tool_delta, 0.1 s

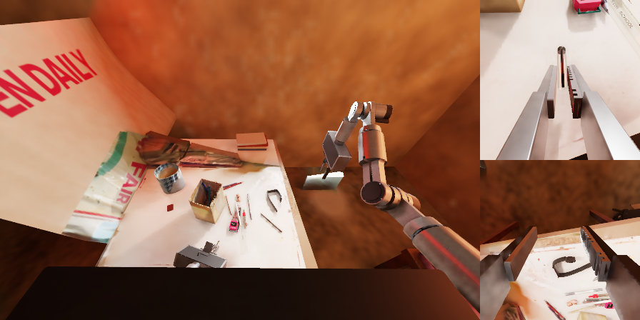R 376 560 500, 0 100 1, -14 1 -99, 41. L -109 741 242, 22 77 60, 95 -2 -32, 10. Base. Head 0 43. Camera 775, -1 69 72, 100 1 0

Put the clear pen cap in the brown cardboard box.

R500500500500500500499 L522491512502495493490 B500500500 E500499
